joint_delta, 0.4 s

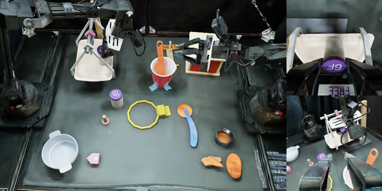R joints -14 -31 61 3 -23 9, 89 -106 260, 25 96 -14, 94 -28 -20, 22. L joints 26 20 -5 9 98 21, 191 169 138, -3 45 -89, -100 -6 0, 48. Camera -427 -3 812, 52 1 -85, 3 -100 0

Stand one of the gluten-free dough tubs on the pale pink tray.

R500500500500500500501 L494531485523553495454
